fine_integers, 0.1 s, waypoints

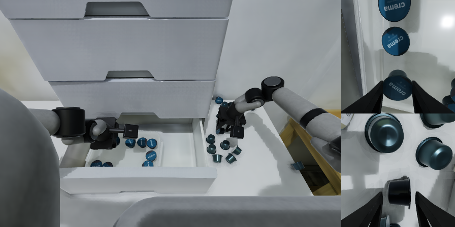R 518 -162 30, 2 24 -97, 9 97 24, 40. L 415 260 91, 34 -8 -94, -94 1 -34, 36. Base. Camera 64 61 589, 70 0 -72, 0 -100 0
51845,-16238,2974,1455,31020,3788,4012,41499,25961,9098,-20467,20866,-4430,3557,0,0,0

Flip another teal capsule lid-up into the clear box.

51642,-15748,2428,1442,31065,4016,4094,41880,26110,8293,-20463,20736,-4330,3275,0,0,-5
